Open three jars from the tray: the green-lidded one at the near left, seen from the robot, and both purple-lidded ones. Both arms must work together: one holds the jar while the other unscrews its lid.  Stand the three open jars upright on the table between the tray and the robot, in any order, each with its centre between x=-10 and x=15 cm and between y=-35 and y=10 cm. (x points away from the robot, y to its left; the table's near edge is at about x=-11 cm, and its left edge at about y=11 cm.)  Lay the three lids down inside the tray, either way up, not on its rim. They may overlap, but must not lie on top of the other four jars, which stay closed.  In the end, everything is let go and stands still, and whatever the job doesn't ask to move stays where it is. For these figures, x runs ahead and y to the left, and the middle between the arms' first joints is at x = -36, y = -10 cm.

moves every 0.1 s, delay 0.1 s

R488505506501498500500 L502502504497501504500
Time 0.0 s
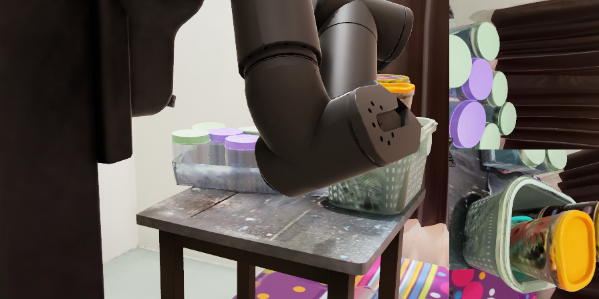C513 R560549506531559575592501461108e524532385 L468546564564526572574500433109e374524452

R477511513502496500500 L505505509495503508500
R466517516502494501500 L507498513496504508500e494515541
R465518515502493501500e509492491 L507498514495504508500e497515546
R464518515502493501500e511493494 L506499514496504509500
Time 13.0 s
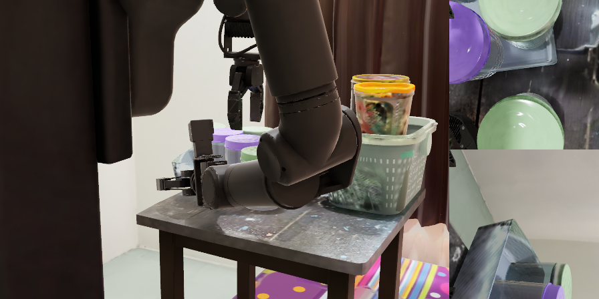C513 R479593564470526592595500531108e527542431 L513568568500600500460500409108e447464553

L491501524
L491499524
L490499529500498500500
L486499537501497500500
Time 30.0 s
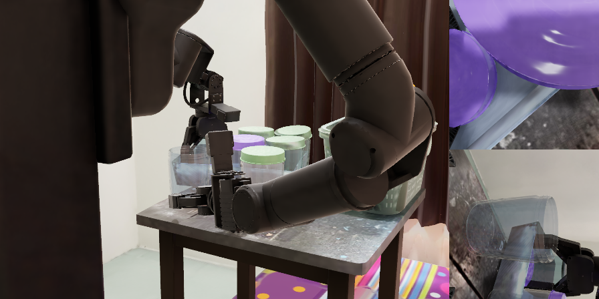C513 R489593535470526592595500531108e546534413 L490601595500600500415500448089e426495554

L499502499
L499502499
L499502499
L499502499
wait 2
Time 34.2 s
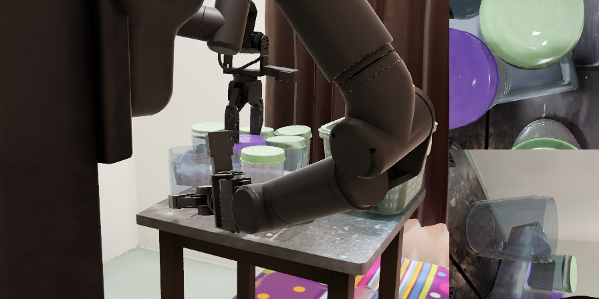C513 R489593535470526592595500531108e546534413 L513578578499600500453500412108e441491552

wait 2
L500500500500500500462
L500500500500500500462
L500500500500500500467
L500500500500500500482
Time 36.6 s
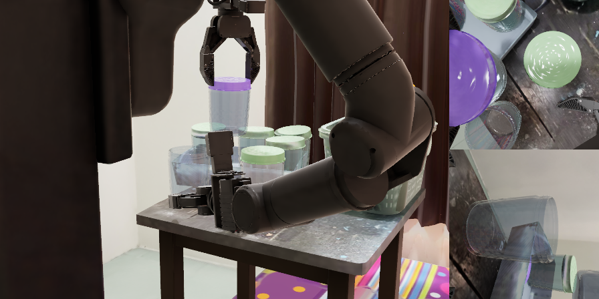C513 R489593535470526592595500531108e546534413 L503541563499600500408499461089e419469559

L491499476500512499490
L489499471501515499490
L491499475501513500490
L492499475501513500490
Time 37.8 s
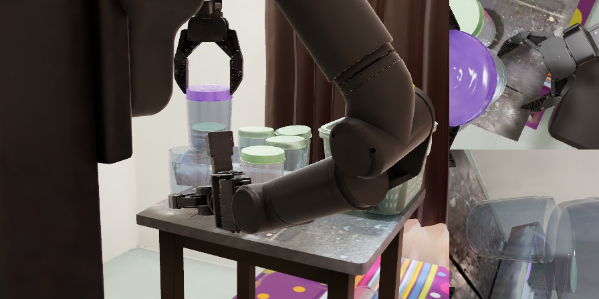C513 R489593535470526592595500531108e546534413 L493543531500600501401500516089e412468559

L495522491500511501490
L499531497500514500490
L497528498499511501490
L498528499500512501490
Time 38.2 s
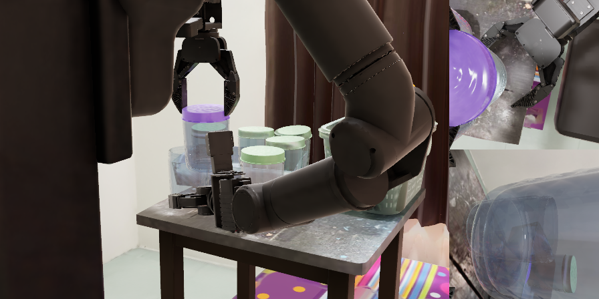C513 R489593535470526592595500531108e546534413 L491553527500600500406500534089e413472559

L500533500500516500490
L498525499499511501490
L498520501500511501490
L500521501500516500490
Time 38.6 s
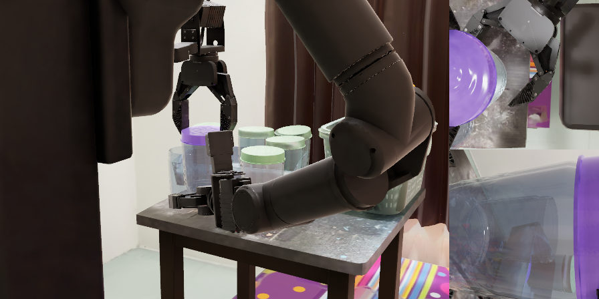C513 R489593535470526592595500531108e546534413 L491563527500600500414500551089e415475559

L498516500500511501490
L499512501500511500490
L500513500500516499490
L499514501501518500490
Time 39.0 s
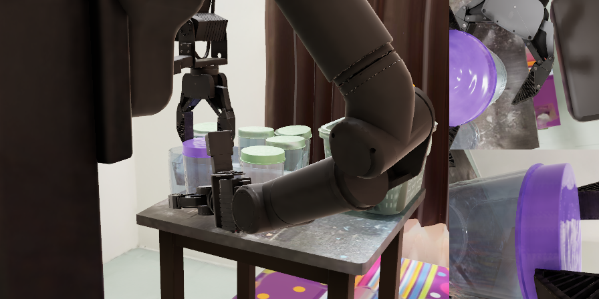C513 R489593535470526592595500531108e546534413 L491569527500600500426500567089e418476559

L500512500500518501490
L500506501500511501490
L500504503501511500490e505504499
L500506502501516499490e507504499
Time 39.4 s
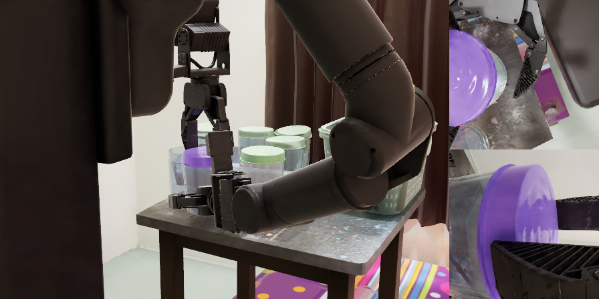C513 R489593535470526592595500531108e546534413 L491574527500600500442500582089e423476559

L501505499500510500490
L501504500500511500490
L500505500500516500490
L500506501500514500490
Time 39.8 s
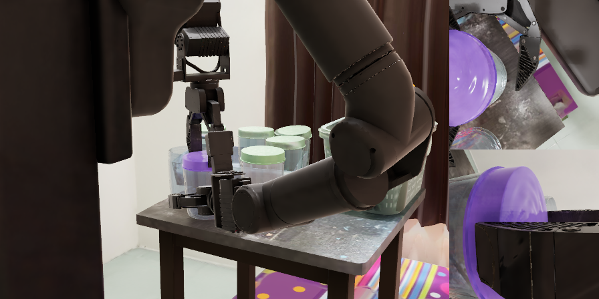C513 R489593535470526592595500531108e546534413 L491576527500600500459500591089e426477558

L500505502500510500490
L499503502501505500490
hold
hold
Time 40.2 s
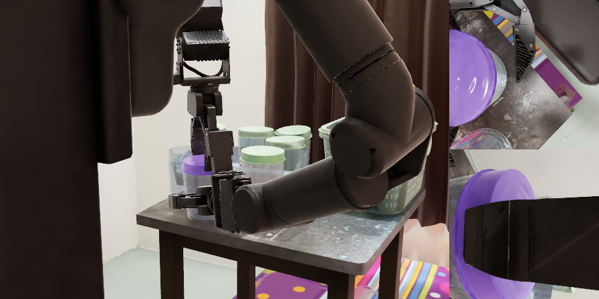C513 R489593535470526592595500531108e546534413 L491578527500600500470500596089e428477558

hold
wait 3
R500499500500500500460
R500499500500500500460
R500500500500500500460
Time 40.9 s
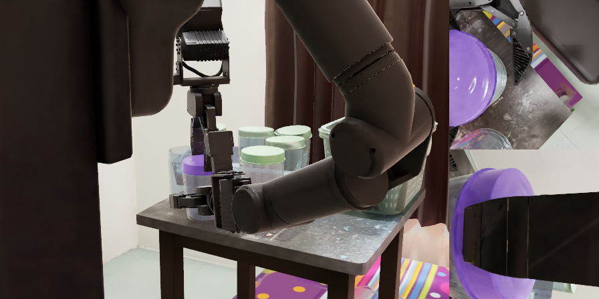C513 R489593535470526592595500531094e546534413 L491578527500600500471500596089e428477558

R500500500500500500477
R499499500500500500480
R499499500500500500480
R499499500500500500480
L501500500499492500490
R498499499 L501500499499484500490
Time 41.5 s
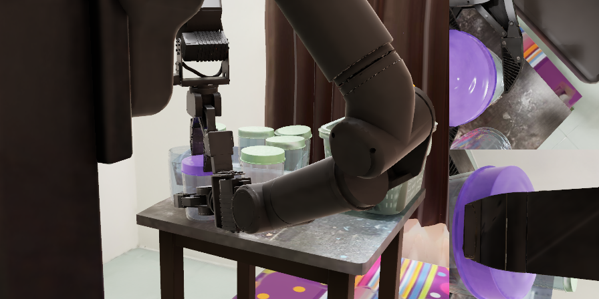C513 R489593535470526592595499531082e546534413 L491578527500600501469499595089e428477558

L501500499500476500490
L501500499500472500490
L500500499500470500490
L500500499500470500490
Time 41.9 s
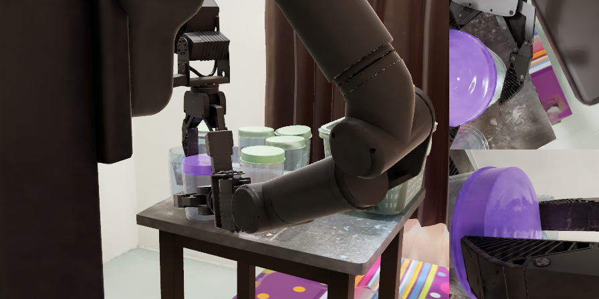C513 R489593535471526592595499531082e546534413 L491578527500600501438499579089e422480558

L500501499500471500490
L500501499499470499490e483521496
L500500500499470499490e484522495
L500500499500470500490
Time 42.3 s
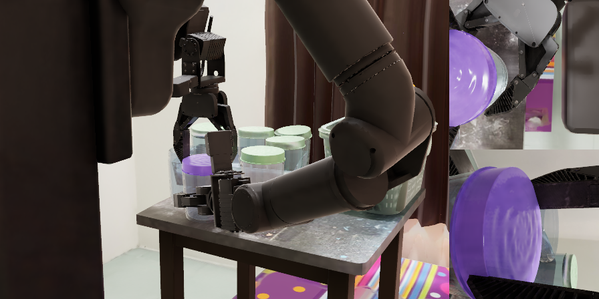C513 R489593535471526592595499531082e546534413 L491578527500600500410500544089e416487557

L501500500500470500490
L501501500500471500490
L500501500500471500490
L501500500500470500490
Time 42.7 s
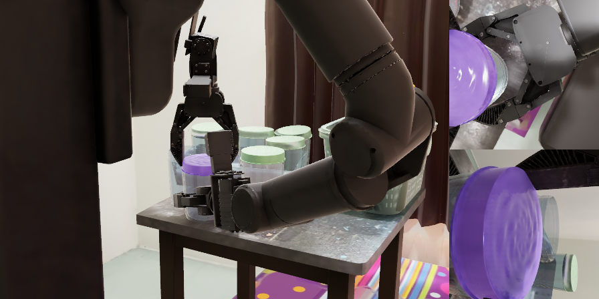C513 R489593535471526592595499531082e546534413 L491578527499600500400499502089e414494555

L501500500500470500490
L501501500500470499490e509520492
R500501500 L501500500500476499490e509516493
L501499500500481500490
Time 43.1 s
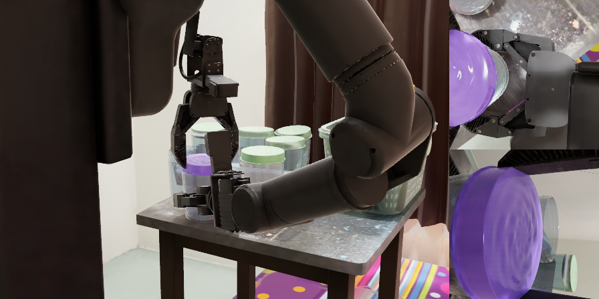C513 R489593535470526592595499531082e546534413 L491577526500600500408500460089e417500553

L501495501500490500490
R501503500 L501492501
R501502501 L501487501
L501486502
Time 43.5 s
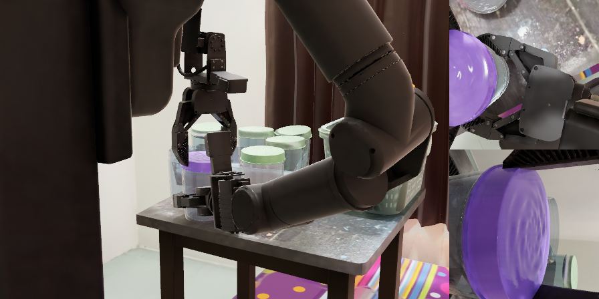C513 R489593535470526592595500531082e546534413 L491575526499600499414499449089e420501552

L501488502
R502501501 L499491500
R502501501 L499492500
R503501501 L499493500
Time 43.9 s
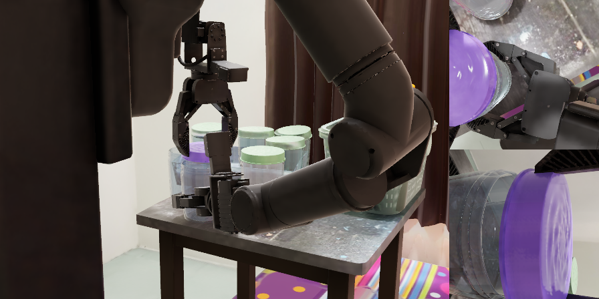C513 R488593534470526592595500531082e546535413 L492571527500600500414500449089e420499553

R503501501 L499493500
R503501501 L499493500e503490504
R503501501 L499494500e503489504
R503501501 L499497501
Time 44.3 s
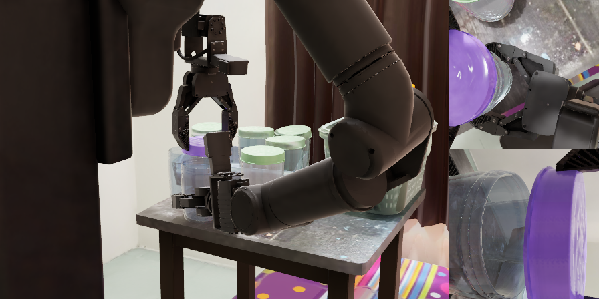C513 R488593534470526592595500531082e546535413 L492567527500600500414500448089e421496554

R502501501
R502501501 L498501499
R502501501 L498501499
R502501501 L498501499
R502501501 L498501498
L498501498
L499501499
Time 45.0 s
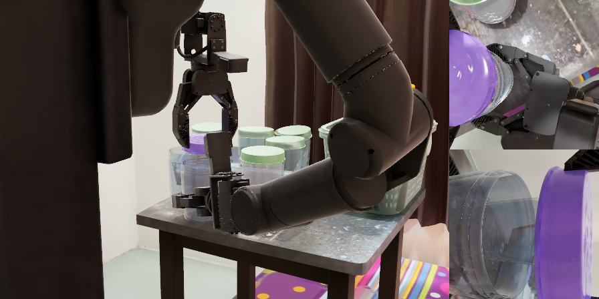C513 R488593535470526592595500531082e546535413 L492567527500600500414500448089e421495555

hold
hold
R501500500500500500527 L503500514
R500500500500500500527 L508500527501500499490
R499499500500500500522 L511499537502498498490
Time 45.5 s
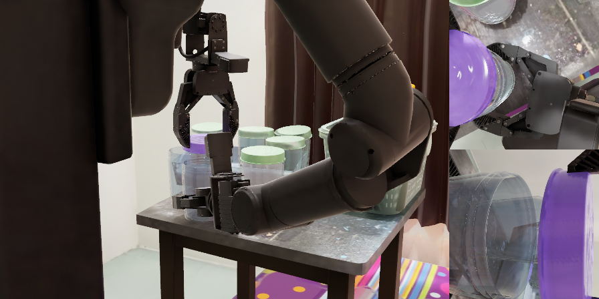C513 R489594535470526592595500531091e546535413 L493567530500600500414500449089e420494555

R498498500501500501510 L510499536502499499490
R498497500 L511498537502499499490
R498497500 L507498525
R500496492 L507498526501499499490
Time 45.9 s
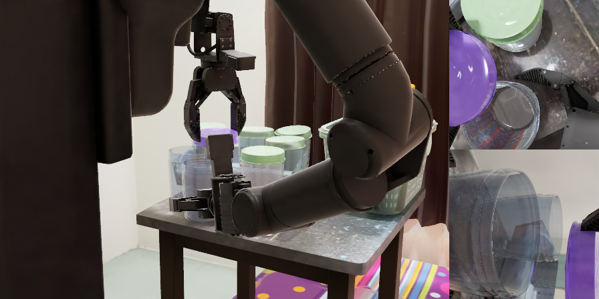C513 R489594535471526592595500531108e546535412 L497566543502600503414503449089e417493556

R502496484 L510499531501500498490
R504498479 L511498538502498498490
R501497485 L507499525
R503497480 L507499525501499499490
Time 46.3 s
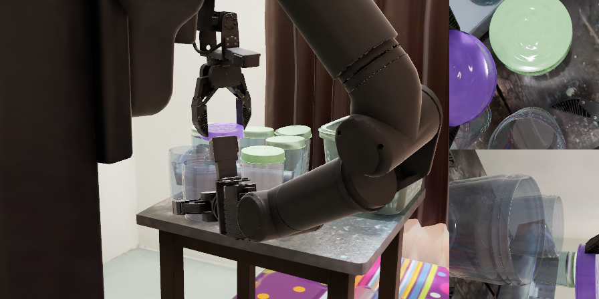C513 R491594529471526592595499530108e548533409 L500566555504600504415506448089e416492556

R507496472 L510498530502500498490
R510499466 L511497537
R505499476 L508498525
R512498490 L508499525501500499490
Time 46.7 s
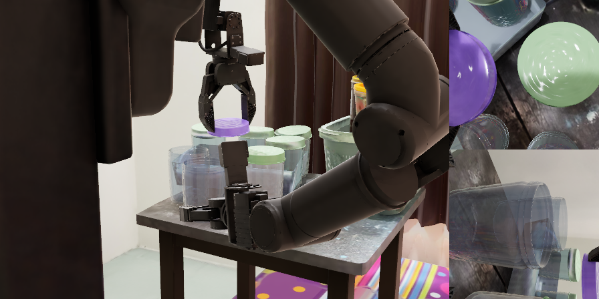C513 R496594519471526592595499530108e551529403 L504566567506600506415508448089e418491556

R522496498 L510499530502500498490
R532496500 L510498537
R523496501 L507499525
R522496506 L507512518501499499490
